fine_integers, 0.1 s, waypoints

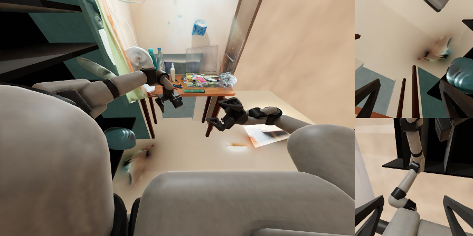R 362 -86 205, -4 95 30, -1 30 -95, 89. L 530 109 90, -1 0 -100, -54 84 1, 89. Base. Camera 64 62 461, 72 0 -70, 0 -100 0
36161,-8577,20452,-12651,-294,374,8919,53000,10867,9027,8873,-30013,-41,8889,0,0,0

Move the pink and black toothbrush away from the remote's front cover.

36083,-8664,20370,-12704,-241,334,8919,52915,10961,9057,8964,-29900,-195,8889,1492,-268,0
